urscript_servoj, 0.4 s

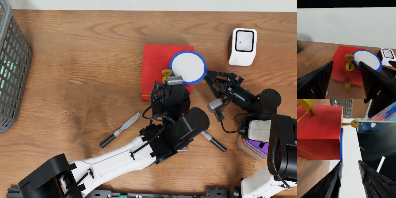R joints -8 103 27 81 -63 -88, 368 -162 177, 60 80 3, -6 1 100, 37. L joints -59 92 58 3 -64 -30, 321 -21 232, 97 11 -23, 11 -99 0, 59. Camera 27 26 893, 35 1 -94, 0 -100 -1
servoj([-0.1457, 1.8032, 0.4734, 1.4148, -1.1013, -1.5429]) # right
rq_move(152) # right
servoj([-1.0276, 1.6097, 1.0042, 0.0541, -1.1138, -0.5157]) # left
rq_move(89) # left

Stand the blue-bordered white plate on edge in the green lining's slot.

servoj([-0.0433, 1.8655, 0.5361, 1.3912, -0.9901, -1.5427]) # right
rq_move(153) # right
servoj([-1.0276, 1.6096, 1.0042, 0.0541, -1.1127, -0.5157]) # left
rq_move(88) # left
